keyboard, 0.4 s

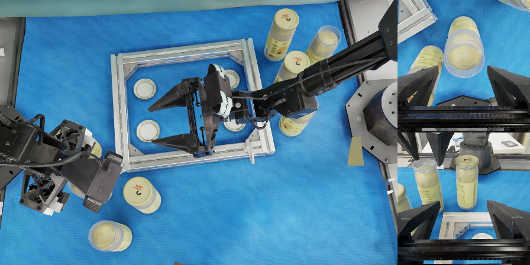R -89 632 234, -98 12 -13, -13 0 99, 62. L -240 631 130, -1 100 -1, -35 -1 -94, 62. Camera 784, -1 95 32, 100 1 0

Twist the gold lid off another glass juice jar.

R> a45 f28 s2 k1 q2 j1 L> a4 r25 w12 i1
